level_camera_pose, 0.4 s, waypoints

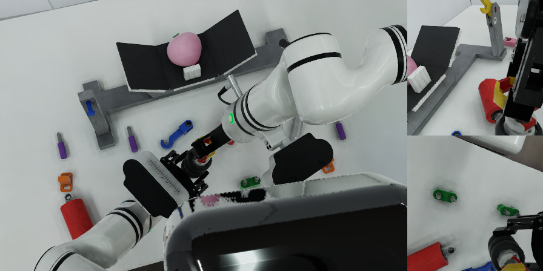R 4 764 285, -34 94 10, -79 -22 -57, 36. L -21 846 276, 44 63 64, 69 21 -69, 43. Camera 922, 0 93 37, 100 0 0
R501691321466594510421478443036 L495712319544563564569521431043

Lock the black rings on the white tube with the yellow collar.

R501693320466594509422478442000 L495711319543563564570521432000
